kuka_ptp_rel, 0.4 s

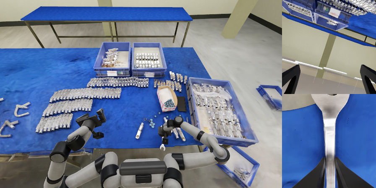R joints 41 113 58 -138 8 -42 -75, 284 -195 13, -14 3 -99, 15 99 0, 15. L joints 32 78 126 -132 22 -46 -85, 281 254 428, 93 1 -38, -14 94 -32, 89. Camera -69 18 1013, 63 -3 -77, -4 -100 2

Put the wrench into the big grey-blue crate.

R: PTP_REL {A1 -1.66, A2 -1.38, A3 -0.02, A4 0.04, A5 2.66, A6 -0.97, A7 -2.80}
R: GRIP(0.0)
